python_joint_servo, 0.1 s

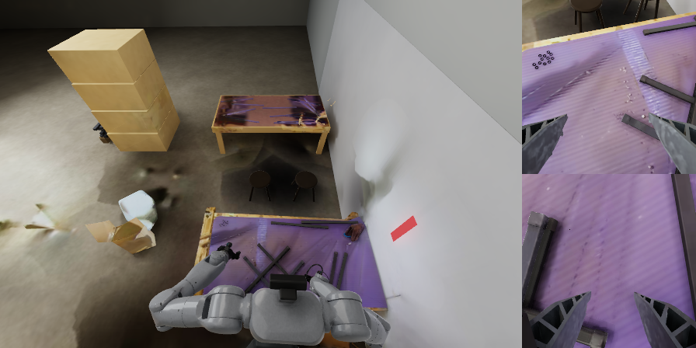R joints -98 -51 43 -85 91 6 -45, 223 -243 80, 23 -9 -97, -49 -87 -3, 42. L joints 96 -25 -52 -100 -63 20 11, 354 287 230, 54 -17 -83, -28 -96 2, 83. Camera -58 67 1539, 63 4 -78, 5 -100 -1
right.servo_j([-1.718, -0.884, 0.757, -1.480, 1.585, 0.111, -0.791])
right.gripper.move(0.042)
left.servo_j([1.681, -0.441, -0.905, -1.744, -1.099, 0.357, 0.200])
left.gripper.move(0.083)

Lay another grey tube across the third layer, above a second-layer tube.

right.servo_j([-1.737, -0.750, 0.767, -1.428, 1.554, 0.135, -0.622])
